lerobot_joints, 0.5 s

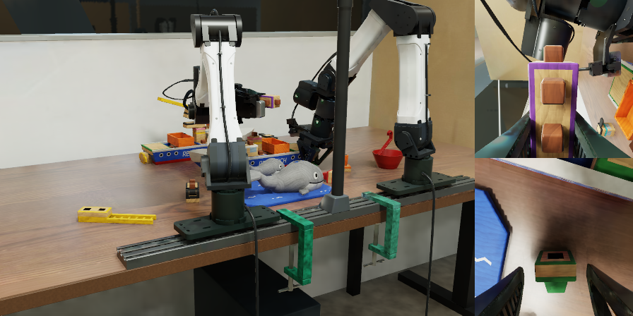R joints 15 95 46 -26 -1 -2, 299 -167 30, 24 7 -97, 30 -95 0, 55. L joints -20 114 53 64 68 86, 361 -34 206, 6 -100 1, -1 -1 -100, 32. Camera -784 651 379, 86 -46 -24, -47 -88 0
{"right_j1.pos": 14.6, "right_j2.pos": 94.8, "right_j3.pos": 46.0, "right_j4.pos": -26.3, "right_j5.pos": -1.2, "right_j6.pos": -1.9, "right_grip.pos": 57, "left_j1.pos": -19.5, "left_j2.pos": 113.9, "left_j3.pos": 52.7, "left_j4.pos": 64.3, "left_j5.pos": 68.4, "left_j6.pos": 86.5, "left_grip.pos": 33}

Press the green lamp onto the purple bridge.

{"right_j1.pos": 14.6, "right_j2.pos": 96.7, "right_j3.pos": 45.5, "right_j4.pos": -24.3, "right_j5.pos": -0.9, "right_j6.pos": -1.2, "right_grip.pos": 57, "left_j1.pos": -19.5, "left_j2.pos": 113.9, "left_j3.pos": 52.7, "left_j4.pos": 64.3, "left_j5.pos": 68.4, "left_j6.pos": 86.5, "left_grip.pos": 20}
